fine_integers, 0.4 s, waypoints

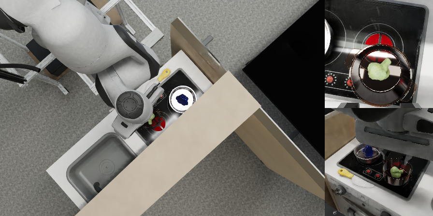R 339 -46 103, 5 0 -100, 16 -99 0, 34. Camera 418 -10 1217, -4 2 -100, 67 74 -1
33924,-4594,10309,31298,2514,790,3434

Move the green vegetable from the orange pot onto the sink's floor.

36342,-3894,6167,29220,10007,1412,3505
